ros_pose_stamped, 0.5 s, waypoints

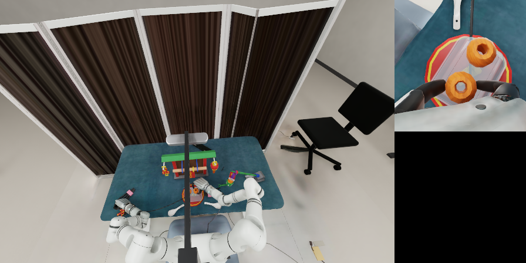R 378 -3 79, -26 43 -86, 86 52 0, 39, tips 1 100 115, -9 131 138, -14 82 80, -29 82 69, -48 84 66. L 292 567 29, -28 36 -89, 78 63 1, 67, tips -2 83 125, 12 140 140, 14 82 76, 29 81 63, 47 85 58. Camera -106 -20 1255, 69 -2 -73, -7 -100 -4
right_pose: {position: {x: 0.3781, y: -0.0028, z: 0.0789}, orientation: {x: -0.474, y: -0.841, z: -0.128, w: 0.229}}
right_gripper: {position: 0.0395}
right_thumb: {thumb_x: 0.0009, thumb_y: 0.0998, thumb_z: 0.1153}
right_index: {index_x: -0.0094, index_y: 0.1313, index_z: 0.1381}
right_middle: {middle_x: -0.0136, middle_y: 0.0822, middle_z: 0.0798}
right_ring: {ring_x: -0.0291, ring_y: 0.0819, ring_z: 0.0687}
right_little: {little_x: -0.0483, little_y: 0.0842, little_z: 0.0661}
left_pose: {position: {x: 0.2922, y: 0.5674, z: 0.0287}, orientation: {x: -0.418, y: -0.878, z: -0.104, w: 0.211}}
left_gripper: {position: 0.0675}
left_thumb: {thumb_x: -0.0020, thumb_y: 0.0827, thumb_z: 0.1252}
left_index: {index_x: 0.0121, index_y: 0.1403, index_z: 0.1402}
left_middle: {middle_x: 0.0139, middle_y: 0.0824, middle_z: 0.0758}
left_ring: {ring_x: 0.0288, ring_y: 0.0814, ring_z: 0.0635}
left_little: {little_x: 0.0468, little_y: 0.0852, little_z: 0.0581}

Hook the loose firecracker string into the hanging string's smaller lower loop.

right_pose: {position: {x: 0.3781, y: -0.0027, z: 0.0789}, orientation: {x: -0.474, y: -0.841, z: -0.128, w: 0.229}}
right_gripper: {position: 0.0000}
right_thumb: {thumb_x: 0.0009, thumb_y: 0.0994, thumb_z: 0.1158}
right_index: {index_x: -0.0094, index_y: 0.1310, index_z: 0.1381}
left_pose: {position: {x: 0.2900, y: 0.5690, z: 0.0135}, orientation: {x: -0.420, y: -0.877, z: -0.103, w: 0.211}}
left_gripper: {position: 0.0732}
left_thumb: {thumb_x: -0.0020, thumb_y: 0.0831, thumb_z: 0.1250}
left_index: {index_x: 0.0122, index_y: 0.1399, index_z: 0.1402}
left_middle: {middle_x: 0.0139, middle_y: 0.0824, middle_z: 0.0756}
